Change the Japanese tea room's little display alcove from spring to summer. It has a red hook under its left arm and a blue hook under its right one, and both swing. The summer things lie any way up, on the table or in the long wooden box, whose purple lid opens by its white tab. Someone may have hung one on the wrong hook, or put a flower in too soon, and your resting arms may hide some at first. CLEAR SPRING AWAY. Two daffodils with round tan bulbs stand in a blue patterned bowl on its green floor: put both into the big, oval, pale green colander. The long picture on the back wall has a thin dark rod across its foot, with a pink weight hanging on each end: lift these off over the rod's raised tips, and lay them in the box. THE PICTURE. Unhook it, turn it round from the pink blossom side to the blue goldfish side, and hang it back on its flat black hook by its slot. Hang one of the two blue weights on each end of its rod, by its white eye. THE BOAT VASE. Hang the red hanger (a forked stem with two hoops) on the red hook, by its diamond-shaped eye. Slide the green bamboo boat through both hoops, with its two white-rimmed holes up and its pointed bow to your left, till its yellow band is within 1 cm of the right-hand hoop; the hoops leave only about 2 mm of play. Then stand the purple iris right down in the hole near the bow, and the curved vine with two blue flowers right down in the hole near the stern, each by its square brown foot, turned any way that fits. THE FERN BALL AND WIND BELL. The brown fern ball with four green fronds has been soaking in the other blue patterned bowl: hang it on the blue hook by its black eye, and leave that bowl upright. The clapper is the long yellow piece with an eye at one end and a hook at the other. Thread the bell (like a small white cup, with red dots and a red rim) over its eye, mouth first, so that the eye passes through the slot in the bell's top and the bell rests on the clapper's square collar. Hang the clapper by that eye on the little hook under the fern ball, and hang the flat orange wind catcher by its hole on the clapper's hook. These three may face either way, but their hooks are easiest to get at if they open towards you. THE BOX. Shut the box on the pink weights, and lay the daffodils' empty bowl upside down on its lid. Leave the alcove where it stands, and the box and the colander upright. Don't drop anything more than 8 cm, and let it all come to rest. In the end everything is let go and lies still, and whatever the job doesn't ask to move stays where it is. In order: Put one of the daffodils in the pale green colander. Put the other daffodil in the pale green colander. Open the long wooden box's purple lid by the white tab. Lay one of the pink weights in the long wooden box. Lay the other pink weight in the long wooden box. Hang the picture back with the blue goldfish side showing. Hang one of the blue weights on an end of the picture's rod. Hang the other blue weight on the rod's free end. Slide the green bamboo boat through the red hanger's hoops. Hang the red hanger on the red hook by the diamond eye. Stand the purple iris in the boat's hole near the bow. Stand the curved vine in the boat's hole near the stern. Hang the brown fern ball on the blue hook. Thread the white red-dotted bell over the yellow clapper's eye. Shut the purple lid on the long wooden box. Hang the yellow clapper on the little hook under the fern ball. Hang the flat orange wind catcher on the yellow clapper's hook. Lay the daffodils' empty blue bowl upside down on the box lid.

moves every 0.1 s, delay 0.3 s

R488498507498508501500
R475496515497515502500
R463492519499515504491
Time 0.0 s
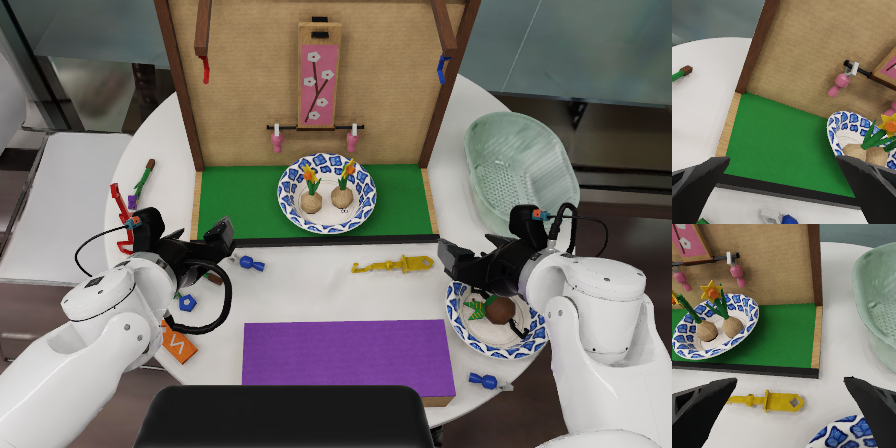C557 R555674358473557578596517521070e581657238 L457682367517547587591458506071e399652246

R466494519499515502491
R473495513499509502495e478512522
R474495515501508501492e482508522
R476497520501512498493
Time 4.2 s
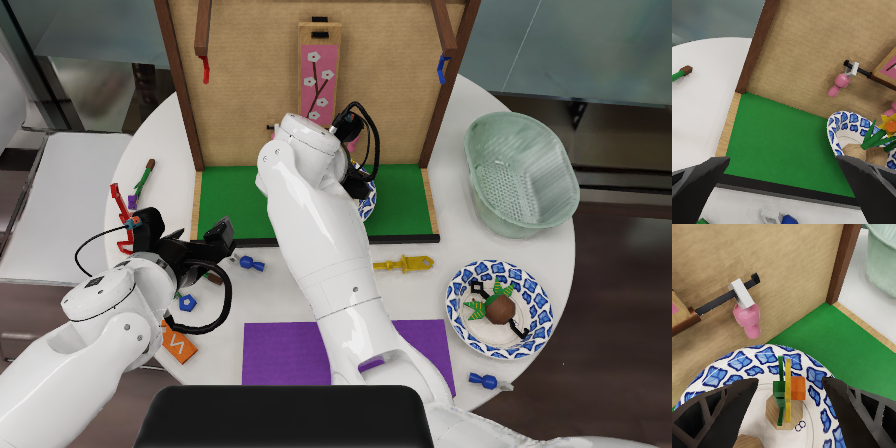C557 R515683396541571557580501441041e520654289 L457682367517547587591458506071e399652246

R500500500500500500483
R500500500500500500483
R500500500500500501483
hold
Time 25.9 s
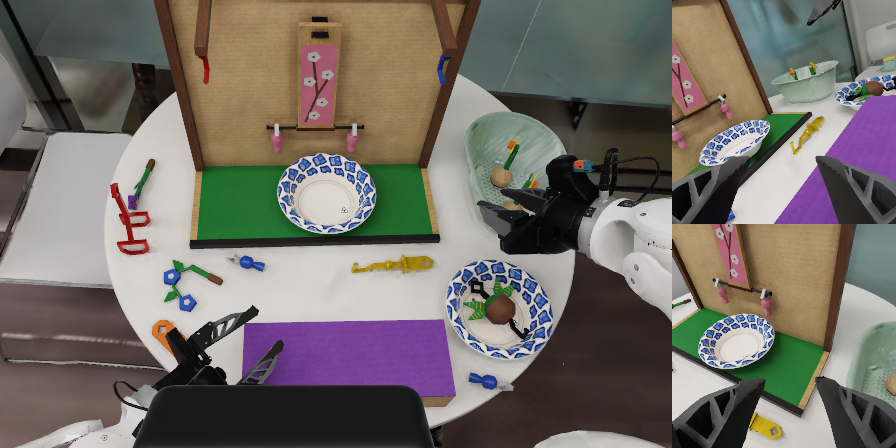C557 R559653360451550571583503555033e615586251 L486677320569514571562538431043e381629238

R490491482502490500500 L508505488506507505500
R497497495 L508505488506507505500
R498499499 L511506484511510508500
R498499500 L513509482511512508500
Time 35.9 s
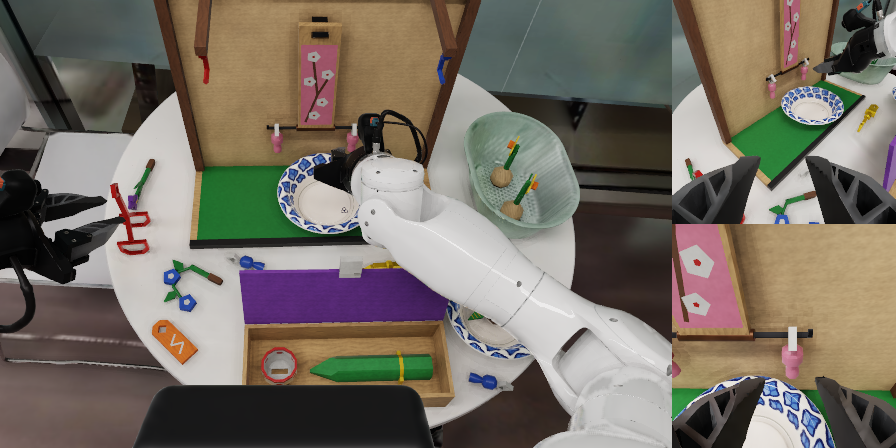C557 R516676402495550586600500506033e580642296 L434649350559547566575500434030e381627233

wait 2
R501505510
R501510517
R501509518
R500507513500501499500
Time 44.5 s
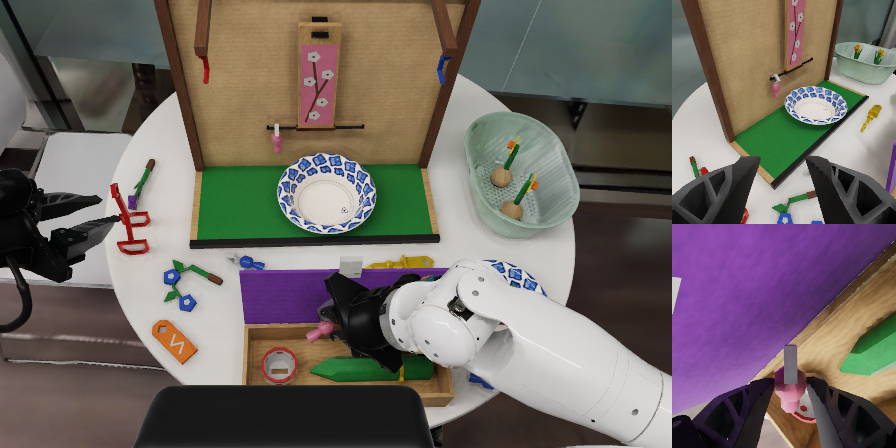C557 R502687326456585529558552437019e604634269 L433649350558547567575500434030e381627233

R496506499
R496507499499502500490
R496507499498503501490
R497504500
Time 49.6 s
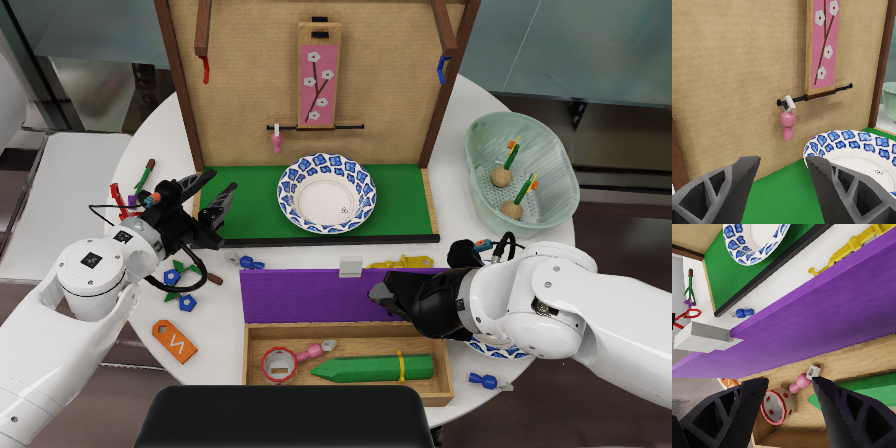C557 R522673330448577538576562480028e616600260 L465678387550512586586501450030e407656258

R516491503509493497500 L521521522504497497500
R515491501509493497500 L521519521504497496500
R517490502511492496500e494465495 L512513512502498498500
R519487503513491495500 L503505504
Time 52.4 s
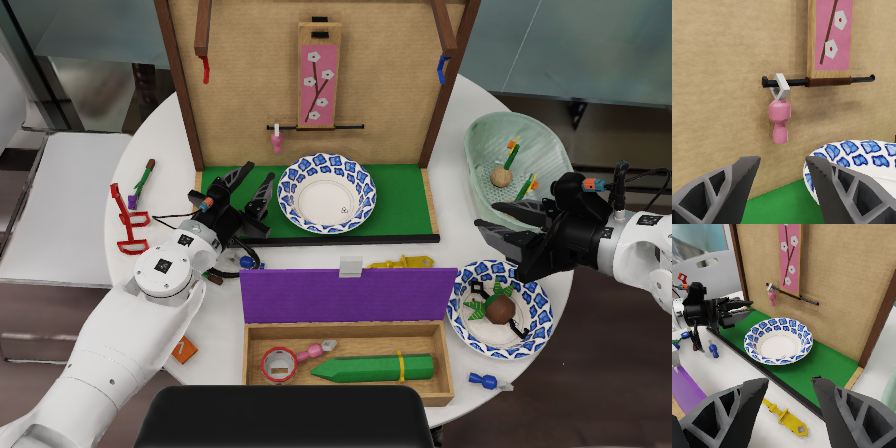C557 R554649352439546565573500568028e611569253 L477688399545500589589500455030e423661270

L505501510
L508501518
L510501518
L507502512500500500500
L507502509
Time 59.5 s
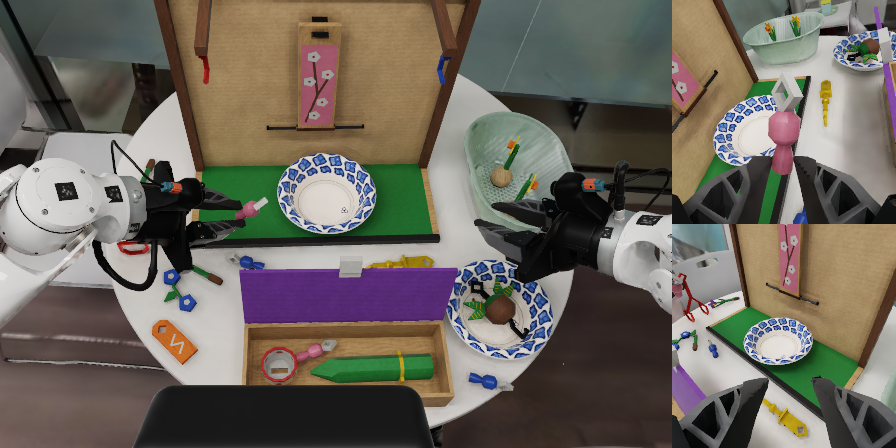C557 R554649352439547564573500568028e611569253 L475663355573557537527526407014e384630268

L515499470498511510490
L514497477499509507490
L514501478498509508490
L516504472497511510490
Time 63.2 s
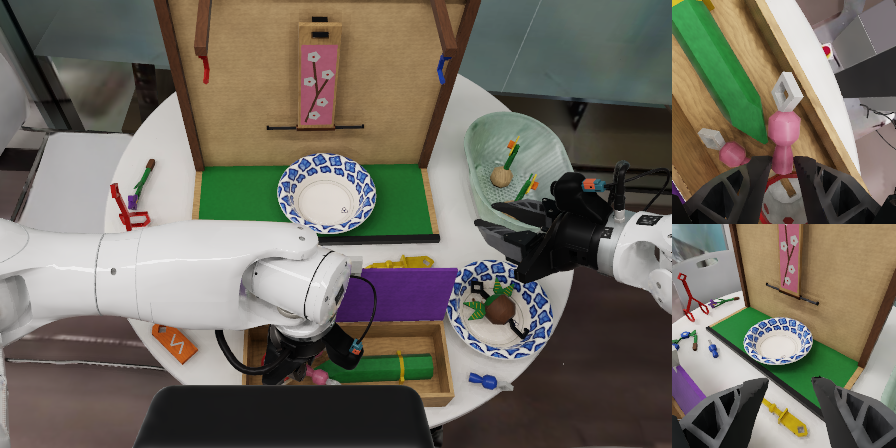C557 R554649352439547564573500568028e611569253 L497699313513599491456497410013e416622309

L500508500
L500508500
L501508500
L500508500
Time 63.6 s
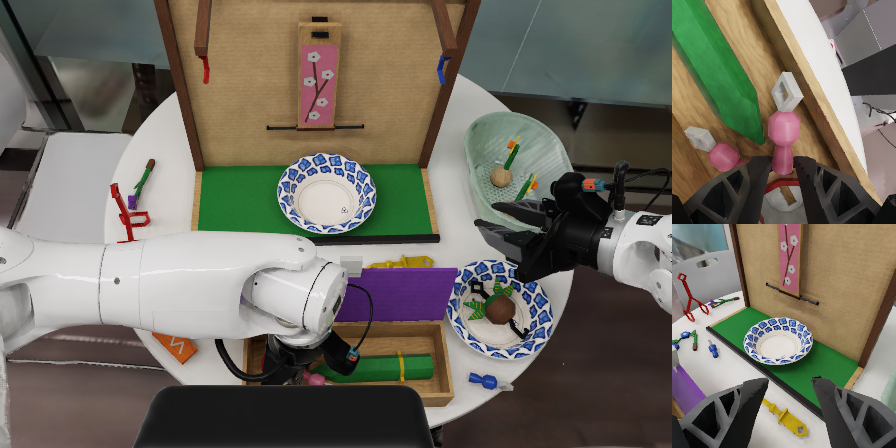C557 R554649352439547564573500568028e611569253 L496703313512599492456498410013e416624308

L500508499
L500505500
L501502500500500500514
L501501500500500500511
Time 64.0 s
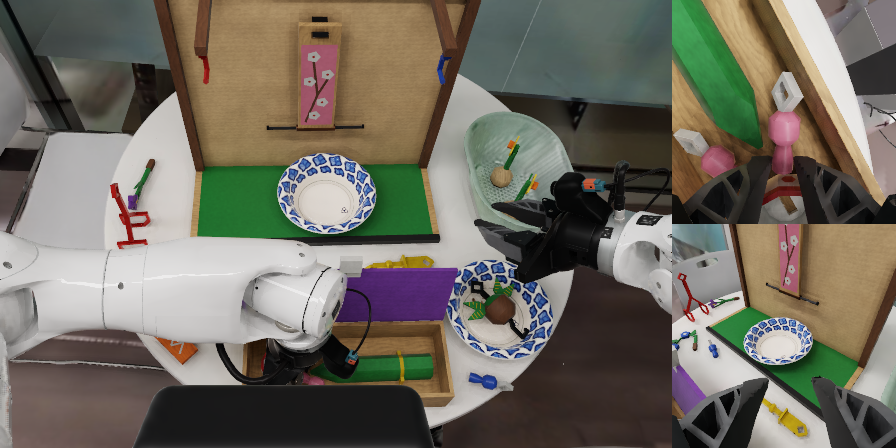C557 R554649352439547564573500568028e611569253 L496706313512599492456498410013e416626308

L501501500500500500508
hold
hold
hold
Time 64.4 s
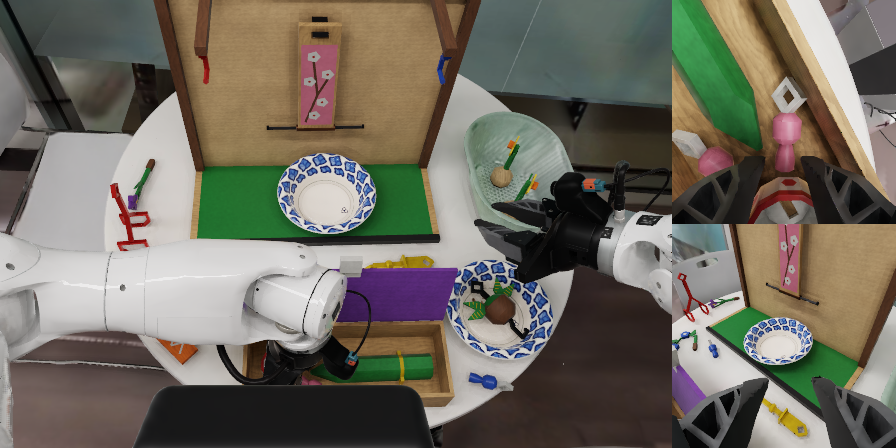C557 R554649352439547564573500568028e611570253 L496706313512599492456498410023e416626307

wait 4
R489498510501504500509 L498487501
R478496520501508500509 L497474502
R470493520502507502505 L498469504
R471493521502507502510 L494469505500499498500
R471494522502508501509 L489469505500498496500
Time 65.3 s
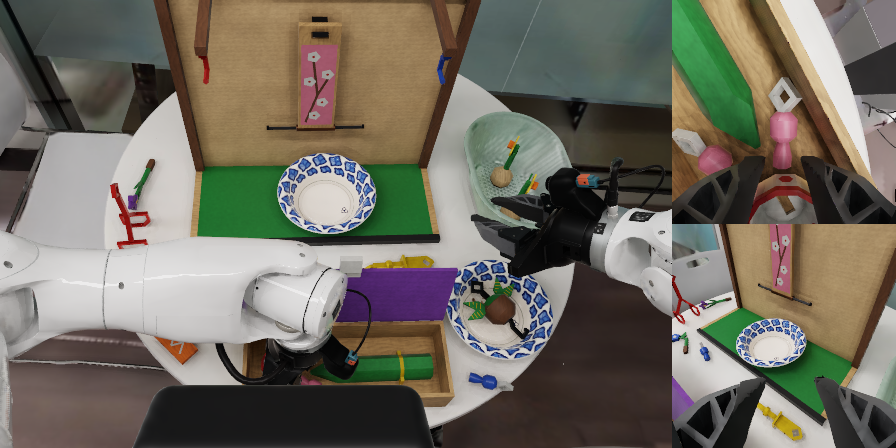C557 R551649357444547569577499563036e612574254 L496702313512599491456497410023e415624308

R471493522502508502505 L488470506501497496500
R470492521502507502509 L483478508500495493500
R470492523503508502509 L476486511500493490500
R470490523504508503505 L473491512500492490500
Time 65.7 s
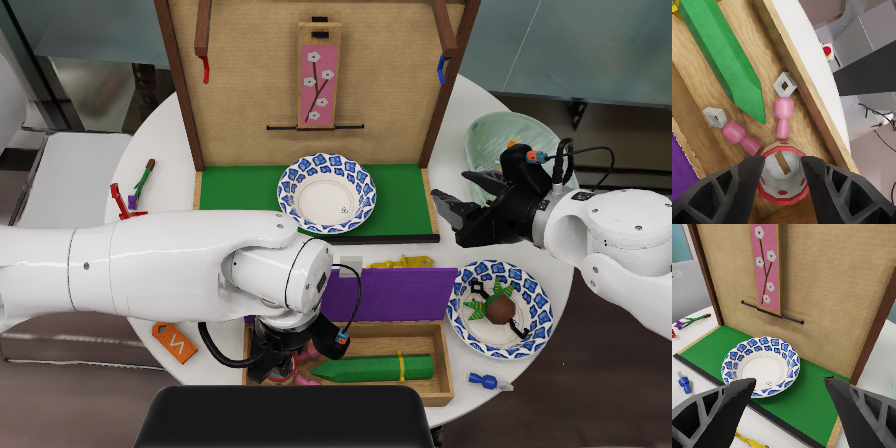C557 R542648365452545575584498554044e615589259 L493691315515598492458499409023e409619307

R470490522503507503510 L476490510500492491500
R471492523502508502509 L477489511500491491500
R472493523502508502505 L478489511501491491500
R471494522502508502509 L479489511501490492500e476489472
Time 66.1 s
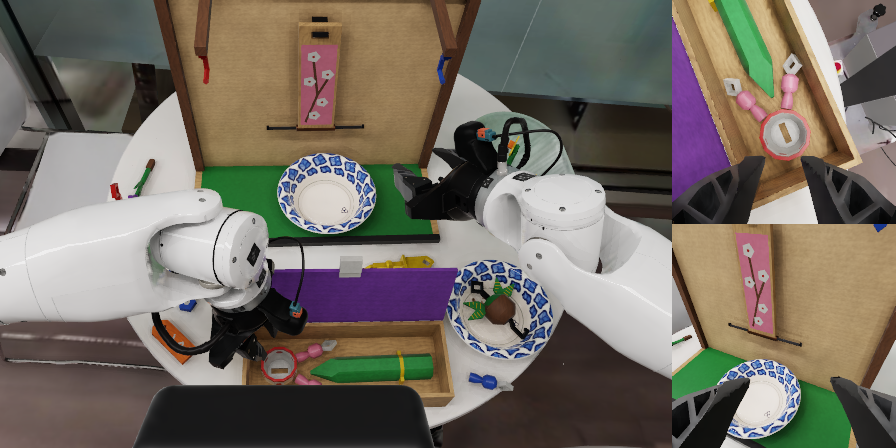C557 R530646375463542583591498542057e609621269 L482685319530595494469504405023e394617295

R472494523502508501509 L480488510500489492500e479488474
R472495522502507501505 L480489511501490493500
R474495523502508501500 L482489510501490493500
R473495523502509501500 L483488509501490493500
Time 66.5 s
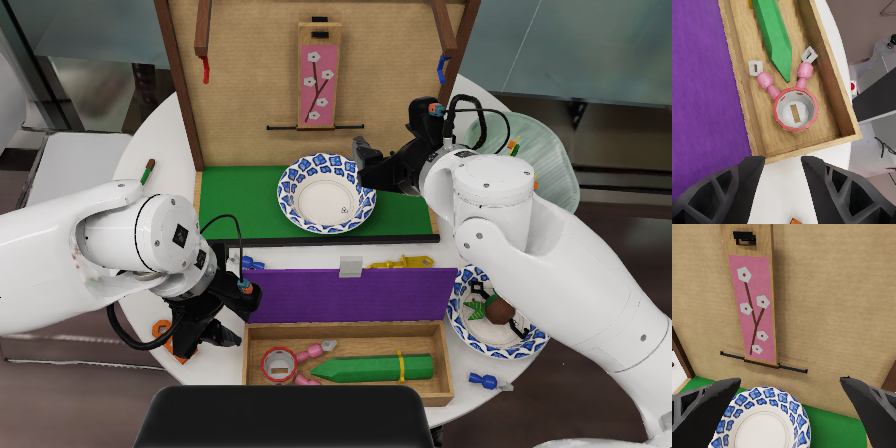C557 R519643385473539588596498529069e595638282 L473681324542591500484508402023e383614283

R473495522502508501500 L483489510501490493500
R473496522501508501500 L484489510501489493500
R474496524501509501500 L484488510501489494500
R474495523502508501500 L485488509502490494500
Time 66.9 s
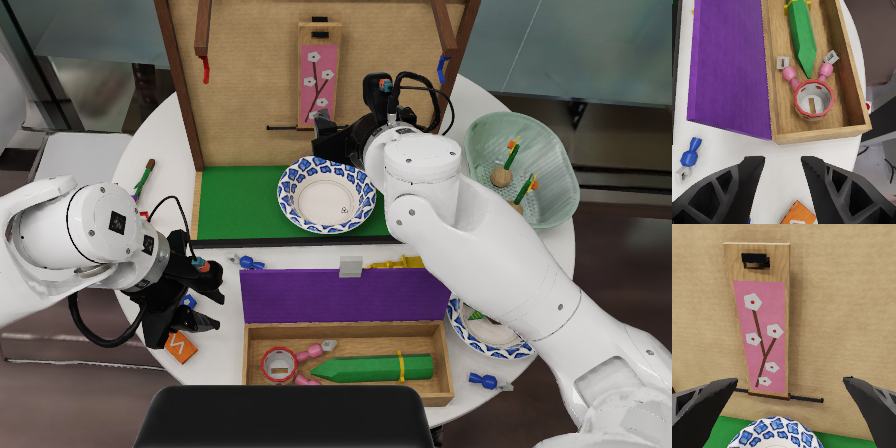C557 R508641394484536592599499517070e579644294 L466676328551585508499510401023e377609272

R485497512501504501500 L483486511502488493500
R496500503 L480484513502485491500
R502500501 L478482515503484491500
L478483513503484492500
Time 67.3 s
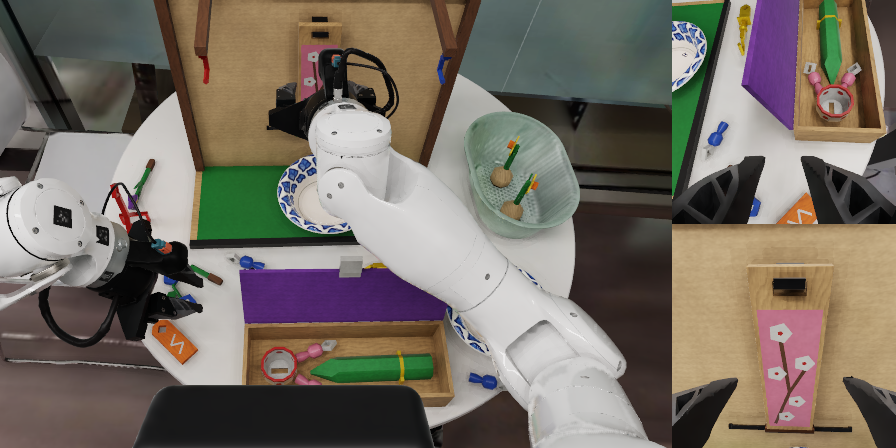C557 R498640402493534594600500507070e566646301 L460671332558580519517511402023e374604262

L480482513503484491500
L480482513502485491500
L479483514502485491500
L479483515503485490500
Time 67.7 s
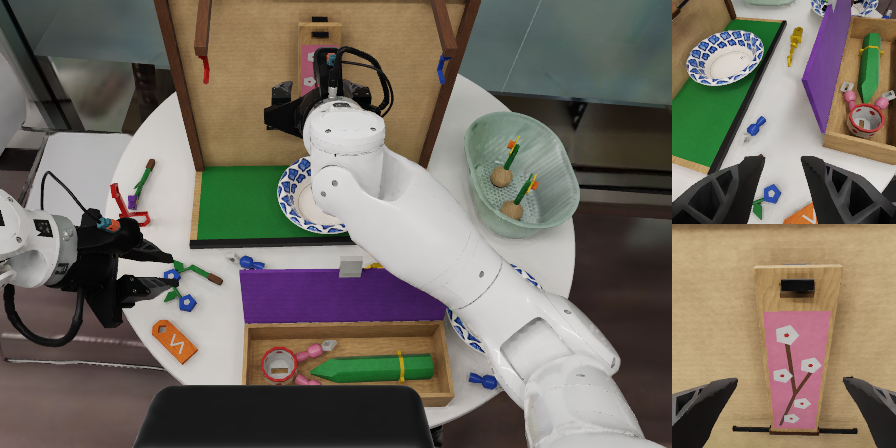C557 R498640402493534594600500507070e565645302 L451664338561569538542512410023e372596252

L478484514503486491500
Re503496503 L480486512502488492500
Re503496503 L485489509502491493500
L487491508502493495500
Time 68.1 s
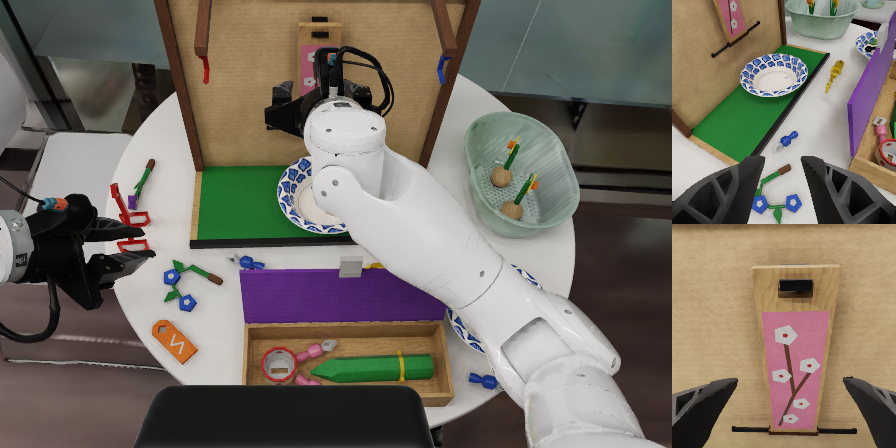C557 R499640402494534594600500507070e565645302 L443656344561559553562507422023e372589245

L489493507501494496500
L491493506501496496500
L493495504501497497500
L494496504500497498500
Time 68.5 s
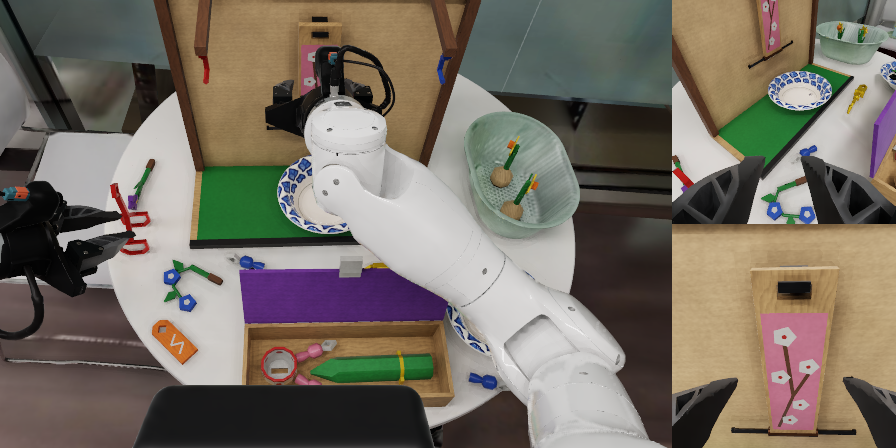C557 R499640402494534594600500507070e566644302 L438653347559552561570504429023e373587241

L495496503500497498500
L494495504501497498500
L494495503501498498500
L495496503501498498500
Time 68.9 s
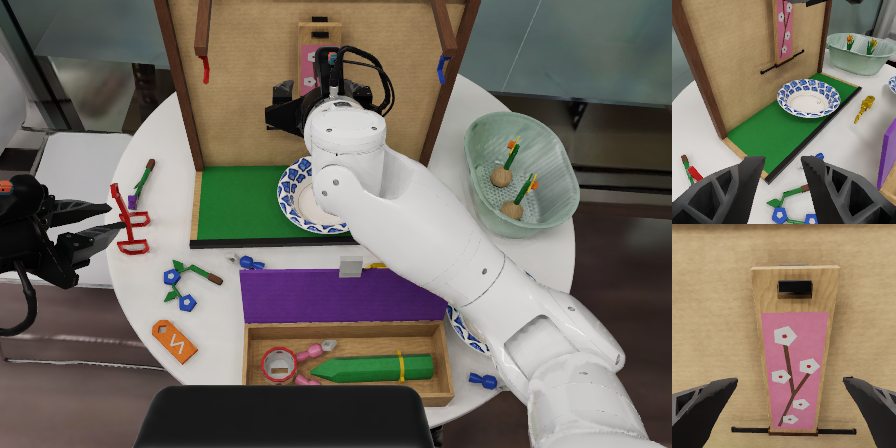C557 R499640402494534594600500507070e566644302 L435651349559549564574501432023e373586240

L497498502
L498499501
hold
hold
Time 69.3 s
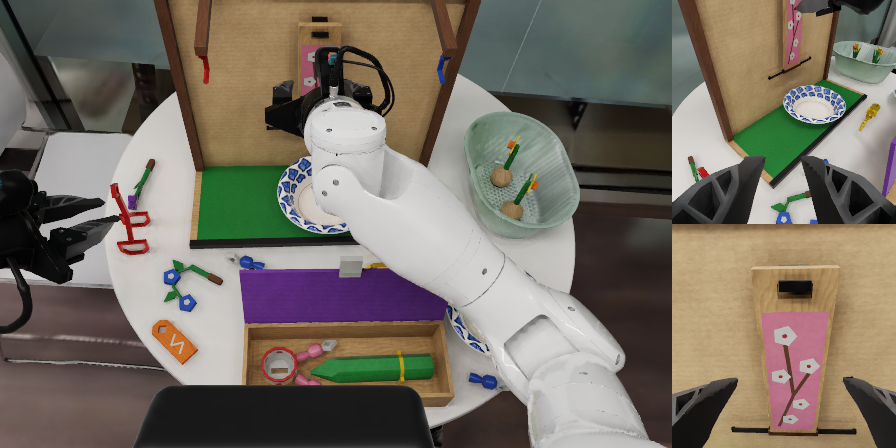C557 R499640402494534594600500507070e566644302 L434650350558547566575500434023e373586240

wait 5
R500503510
R501506518
R502506519
R501505514
R500504511
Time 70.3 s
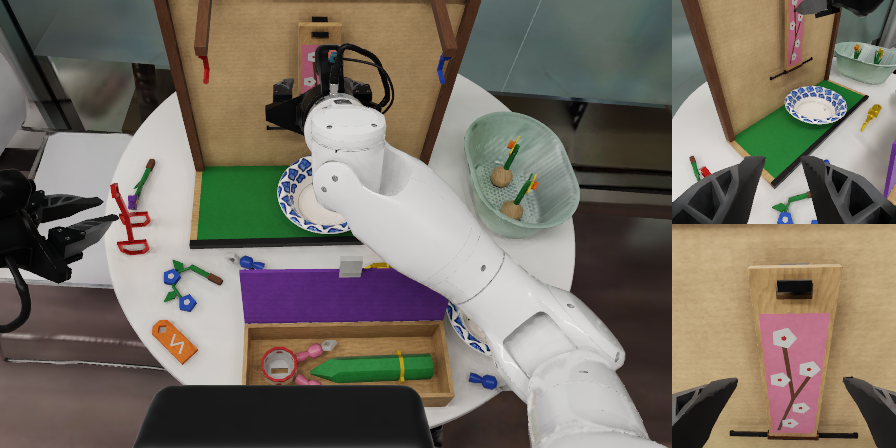C557 R499641406494534594600500507070e565644303 L433649350558547567575500434023e373585240

R498503509
R498502507
R498502506
R499502506
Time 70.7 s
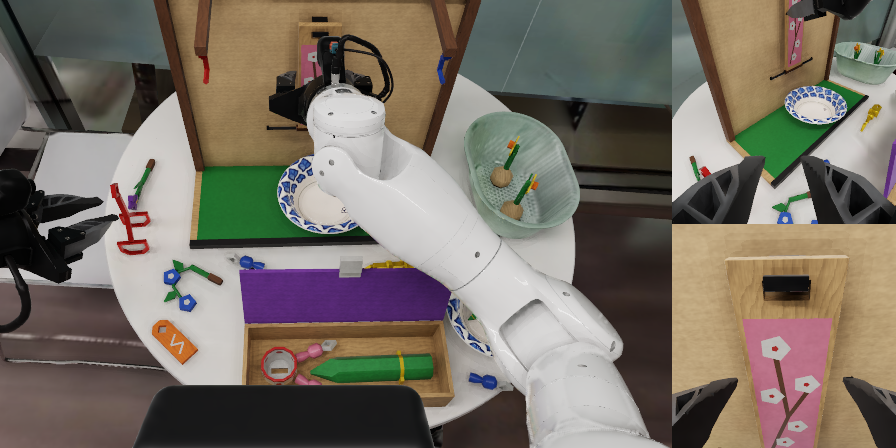C557 R500643411494534594600500506070e564642305 L433649350558547567575500434023e373585240

R499502506
R498502506
R498501505
R498500502
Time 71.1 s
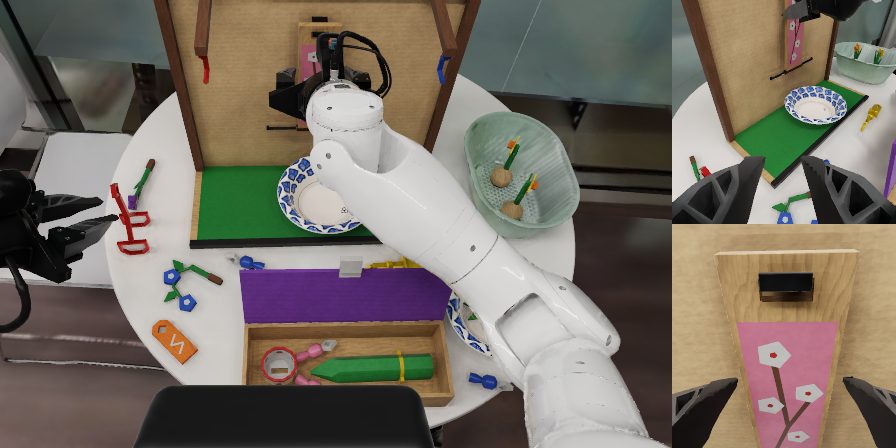C557 R499644413494534594600500506070e564641306 L433649350558547567575500434023e373585240

hold
R498500500500500500460
R499500500500500500460
R499500500500500500460
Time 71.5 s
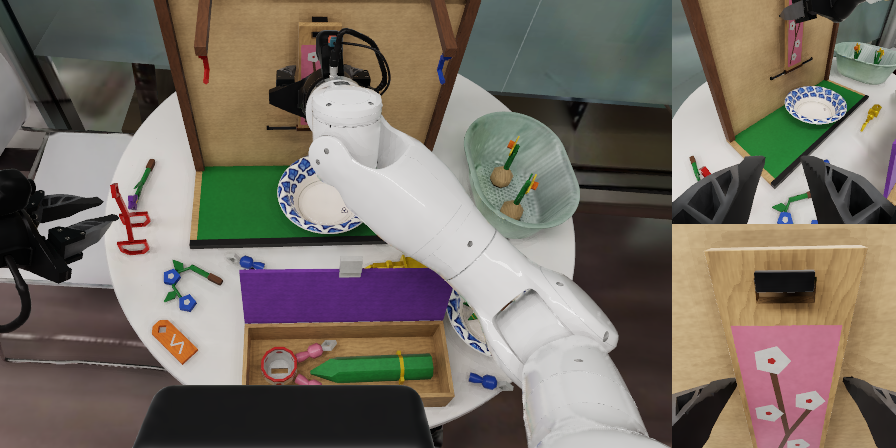C557 R499644415494534594600500506070e563641307 L433649350558547567575500434023e373585240

R499499500500500500460
R499499500500500500460
R499500499
R499500499
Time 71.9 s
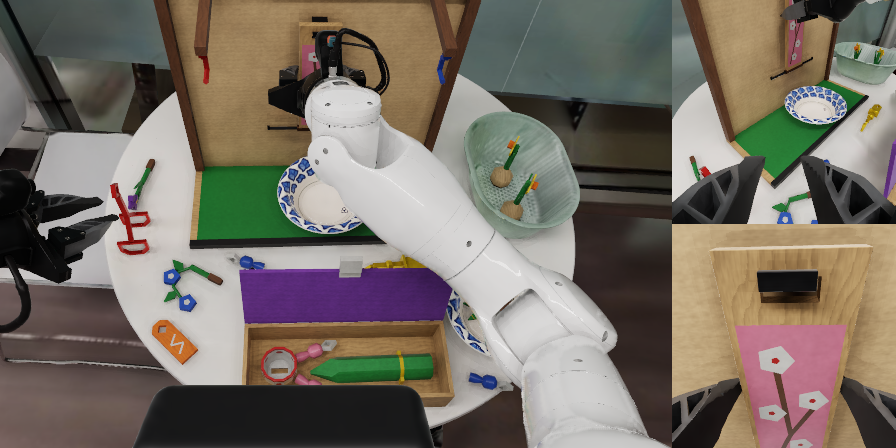C557 R499644415494534594600500506059e563641307 L433649350558547567575500434023e373585240

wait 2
R500497500
R500495500
R500495500
R500496500
R500497500
R500497500
R500497497
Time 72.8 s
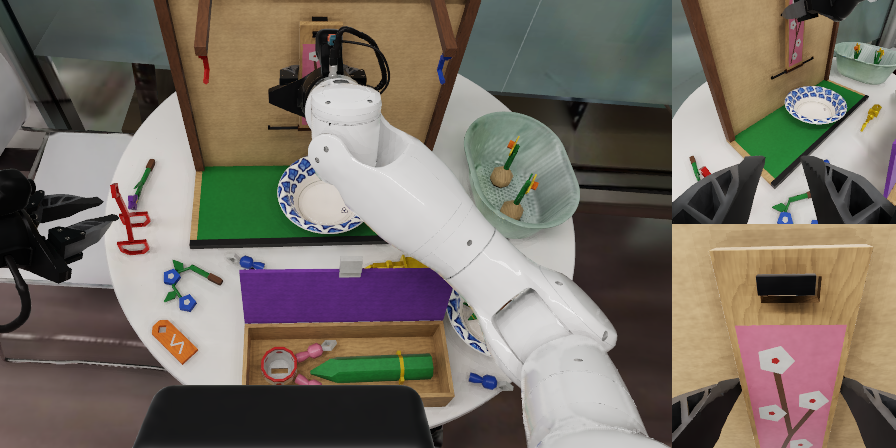C557 R499644414494535594600500506059e563641307 L433649350558547567575500434023e373585240

R500498494
R500500492
R500500492
R500499490
R500500488
